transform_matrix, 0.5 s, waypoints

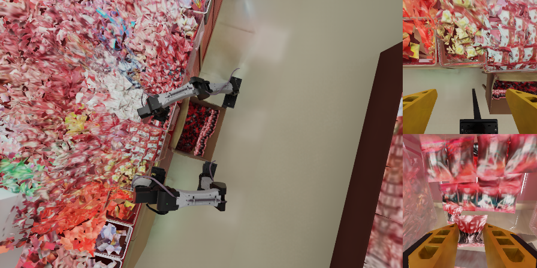R 369 -1 77, -6 9 -99, -4 -99 -9, 31. L 281 341 306, 49 -1 -87, 0 -100 1, 94. Camera 95 114 1182, 2 -7 -100, -96 -29 0
right matrix: 0.997 -0.039 -0.060 0.369 -0.033 -0.995 0.095 -0.001 -0.063 -0.092 -0.994 0.077; gripper: 0.031
left matrix: 0.873 -0.004 0.488 0.281 0.003 -1.000 -0.014 0.341 0.488 0.014 -0.873 0.306; gripper: 0.094

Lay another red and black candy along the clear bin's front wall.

right matrix: 0.982 -0.033 -0.186 0.352 -0.015 -0.995 0.095 0.008 -0.188 -0.091 -0.978 0.045; gripper: 0.028
left matrix: 0.872 -0.004 0.489 0.281 0.004 -1.000 -0.014 0.341 0.489 0.014 -0.872 0.306
